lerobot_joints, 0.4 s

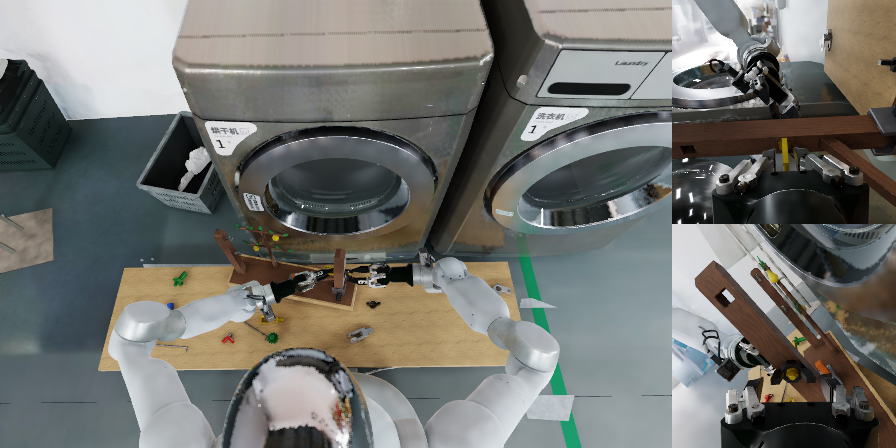R joints -14 45 -47 60 76 -8 -66, 485 -80 313, 8 98 -18, 75 -18 -63, 63. L joints -1 -53 92 -68 31 -13 -55, 498 -10 315, 35 -94 -1, 0 1 -100, 19. Camera 41 -41 1491, 47 1 -88, -3 -100 -2
{"right_j1.pos": -14.4, "right_j2.pos": 45.0, "right_j3.pos": -47.0, "right_j4.pos": 59.6, "right_j5.pos": 75.9, "right_j6.pos": -7.7, "right_j7.pos": -66.2, "right_grip.pos": 65, "left_j1.pos": -1.0, "left_j2.pos": -53.1, "left_j3.pos": 92.0, "left_j4.pos": -68.1, "left_j5.pos": 30.7, "left_j6.pos": -13.4, "left_j7.pos": -55.1, "left_grip.pos": 20}

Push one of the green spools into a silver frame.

{"right_j1.pos": -13.6, "right_j2.pos": 42.8, "right_j3.pos": -47.4, "right_j4.pos": 59.0, "right_j5.pos": 74.1, "right_j6.pos": -7.0, "right_j7.pos": -68.8, "right_grip.pos": 66, "left_j1.pos": -2.6, "left_j2.pos": -48.6, "left_j3.pos": 93.6, "left_j4.pos": -71.6, "left_j5.pos": 32.0, "left_j6.pos": -14.0, "left_j7.pos": -54.0, "left_grip.pos": 21}
